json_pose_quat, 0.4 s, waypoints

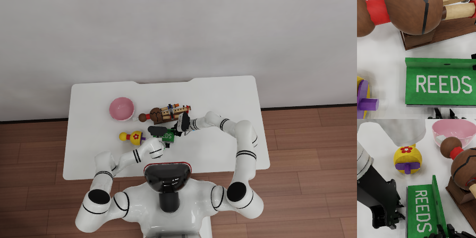R 366 -18 55, 10 62 -78, 99 -16 0, 10. L 291 47 22, 25 -4 -97, -15 -99 0, 14. Camera 42 -31 1300, 30 -2 -95, -6 -100 0
{"right": {"position": [0.366, -0.018, 0.055], "rotation": [0.216, -0.719, -0.612, -0.251], "gripper": 0.010}, "left": {"position": [0.291, 0.047, 0.022], "rotation": [0.011, 0.989, -0.076, 0.126], "gripper": 0.014}}

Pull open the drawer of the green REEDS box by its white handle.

{"right": {"position": [0.368, -0.018, 0.055], "rotation": [0.214, -0.720, -0.611, -0.252], "gripper": 0.009}, "left": {"position": [0.257, 0.051, 0.022], "rotation": [0.008, 0.989, -0.080, 0.126], "gripper": 0.000}}
